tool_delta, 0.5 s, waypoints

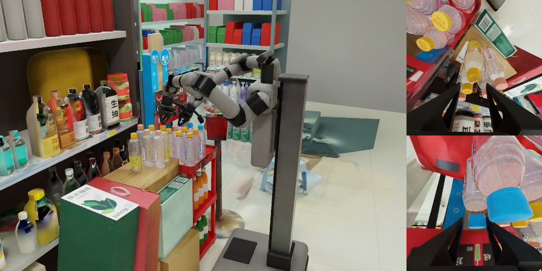R -136 649 1994, -56 83 5, -8 0 -100, 46. L -208 562 1754, -24 97 -7, 23 -2 -97, 51. Camera 846, 0 34 94, 100 0 0

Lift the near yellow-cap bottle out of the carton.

R504501503499501499502 L500497495502499500501
